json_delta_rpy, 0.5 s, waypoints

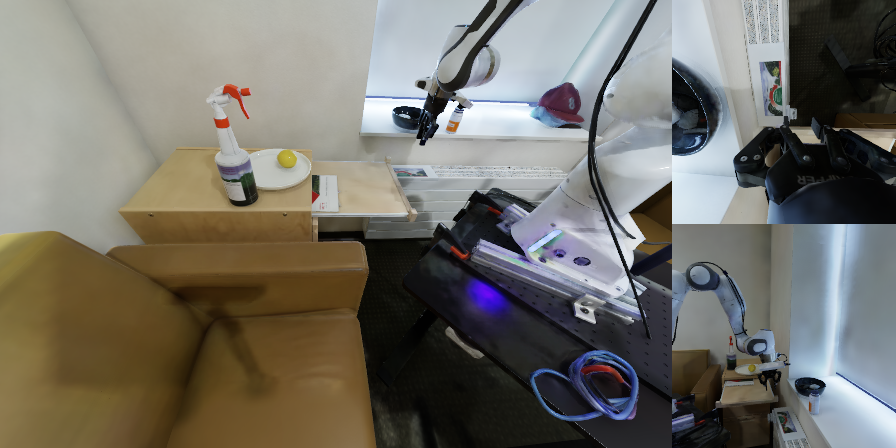R 486 -233 129, 7 -5 -100, -73 68 -9, 47. Camera 105 623 502, 48 -51 -71, -68 -73 6

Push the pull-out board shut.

{"arm": {"position": {"x": -62.7, "y": 89.3, "z": -118.8}, "rotation": {"roll": 5.4, "pitch": 1.5, "yaw": 3.6}}}
